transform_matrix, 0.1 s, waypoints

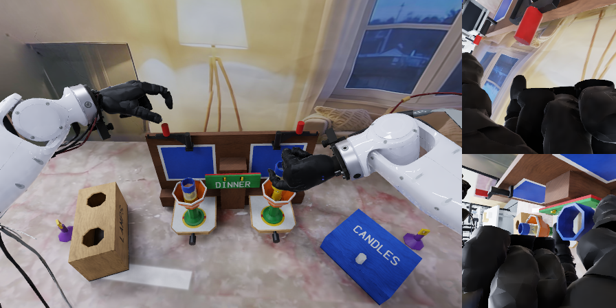R 498 -119 270, 66 25 -71, 36 -93 1, 32, tips -18 -127 181, -14 -172 183, -18 -134 104, -4 -136 98, 14 -135 95. L 570 167 378, -23 -94 -26, 97 -24 0, 39, tips 4 128 197, 6 179 186, 1 131 108, 14 131 99, 30 132 94. Camera 84 -9 723, 71 2 -70, 3 -100 0
right matrix: 0.659 0.361 0.660 0.498 0.259 -0.933 0.251 -0.119 0.706 0.006 -0.708 0.270; gripper: 0.032; thumb: -0.018 -0.127 0.181; index: -0.014 -0.172 0.183; middle: -0.018 -0.134 0.104; ring: -0.004 -0.136 0.098; little: 0.014 -0.135 0.095
left matrix: 0.065 0.970 -0.233 0.570 0.247 -0.242 -0.938 0.167 -0.967 0.004 -0.255 0.378; gripper: 0.039; thumb: 0.004 0.128 0.197; index: 0.006 0.179 0.186; middle: 0.001 0.131 0.108; ring: 0.014 0.131 0.099; little: 0.030 0.132 0.094

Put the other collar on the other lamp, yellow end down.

right matrix: 0.636 0.432 0.639 0.499 0.309 -0.902 0.302 -0.120 0.707 0.006 -0.708 0.270; gripper: 0.000; thumb: -0.018 -0.128 0.181; index: -0.015 -0.173 0.184
left matrix: 0.058 0.968 -0.244 0.570 0.249 -0.250 -0.936 0.167 -0.967 -0.007 -0.256 0.378; gripper: 0.038
